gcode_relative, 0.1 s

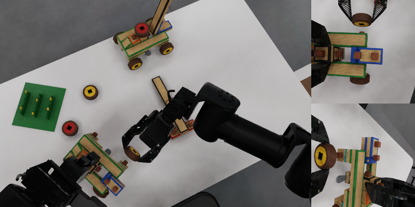R 377 -4 86, -14 67 -73, 90 40 19, 51. L 392 117 122, 19 -28 -94, -37 87 -33, 31. Camera 221 -8 1004, 28 -13 -95, -43 -90 0

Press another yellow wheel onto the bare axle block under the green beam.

T1 G91 G1 X-1.1 Y4.2 Z-1.0 A1.1 B-2.8 C0.8 S10.5
T2 G91 G1 X0.0 Y0.0 Z0.0 A0.0 B0.0 C0.0 S0.0
